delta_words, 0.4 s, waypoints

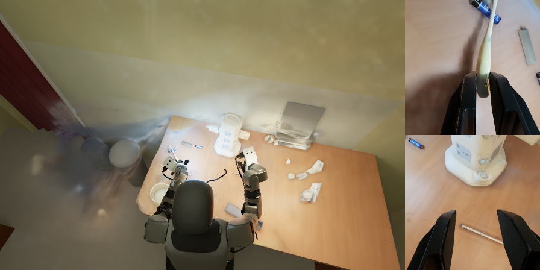R 189 922 468, -25 68 69, 94 1 33, 38. L -128 1044 527, -16 64 75, 58 -56 59, 11. Camera 1074, 0 83 56, 100 0 0

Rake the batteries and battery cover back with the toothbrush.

R right 0 tipaway 0 open 1 L right 9 up 1 near 17 ccw 1 close 11
